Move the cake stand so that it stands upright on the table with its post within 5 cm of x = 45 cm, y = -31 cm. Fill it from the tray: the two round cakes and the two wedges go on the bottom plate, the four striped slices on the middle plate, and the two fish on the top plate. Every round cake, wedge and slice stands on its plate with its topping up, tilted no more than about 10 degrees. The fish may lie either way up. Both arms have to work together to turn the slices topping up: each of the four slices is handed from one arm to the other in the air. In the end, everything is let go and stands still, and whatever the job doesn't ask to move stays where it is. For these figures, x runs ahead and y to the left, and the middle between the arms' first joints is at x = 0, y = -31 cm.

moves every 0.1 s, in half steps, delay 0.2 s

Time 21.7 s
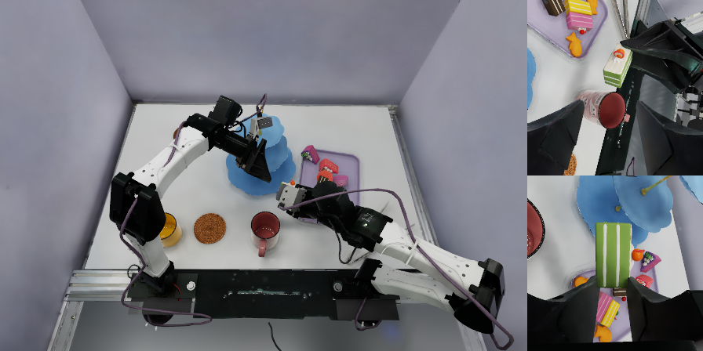C559 R530691349445551565532441574031 L510679359587546483523432431064

R483470500505494508490 L501482479490506492500
R491486501502498505490 L500484481491504495500
R496498499 L499484480489504494500
L498486482491504497500
L497490484492502497500
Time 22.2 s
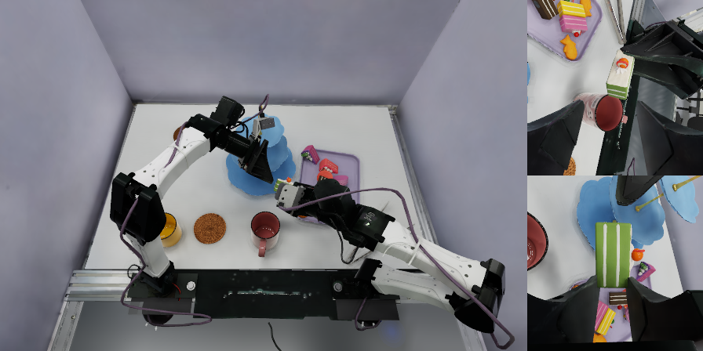C559 R527686349439547564531440573031 L512678358588544481519431430064

L498494487
L496496492
L496498494
L495498496
L497498497
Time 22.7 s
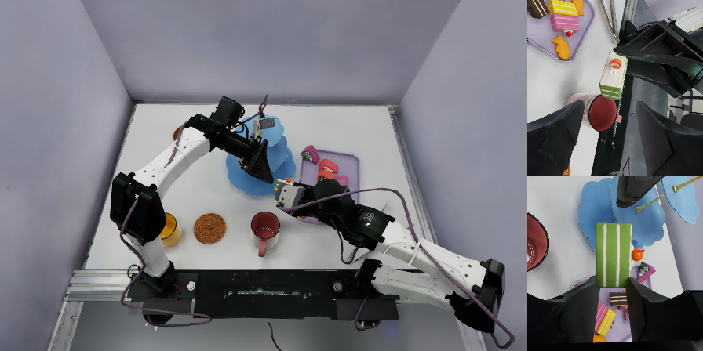C559 R527685349439547564531440574031 L512677357588541478517428433064

hold
hold
hold
L499504502
L499504502
